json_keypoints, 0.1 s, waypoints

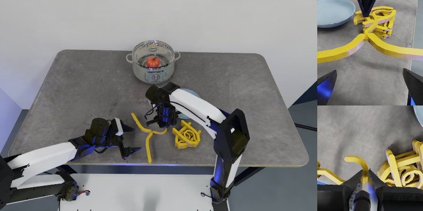R 251 -85 111, -1 -1 -100, 38 -93 1, 6. L 198 45 98, 28 -80 -52, -94 -35 3, 88. Camera -151 -42 852, 57 -1 -82, 0 -100 2
{"right": {"points": [252.5, -83.1, 230.6, 246.5, -72.8, 110.5, 256.2, -96.6, 110.8]}, "left": {"points": [163.9, 141.0, 160.7, 147.4, 25.9, 99.2, 248.3, 63.2, 96.4]}}

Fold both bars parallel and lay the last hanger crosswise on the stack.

{"right": {"points": [253.3, -83.9, 230.9, 248.8, -76.1, 110.9, 256.3, -94.7, 111.0]}, "left": {"points": [182.3, 101.6, 167.4, 166.6, -12.5, 103.7, 268.3, 24.5, 104.3]}}
